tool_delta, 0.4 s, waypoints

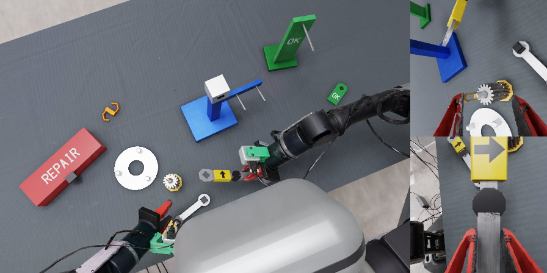R 112 788 73, -61 70 -36, -14 34 93, 17. L -91 730 -22, 48 70 53, -5 62 -78, 40. Camera 919, 0 97 22, 100 0 0

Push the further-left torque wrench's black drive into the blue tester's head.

R501499497500500499483 L556467569521512546500
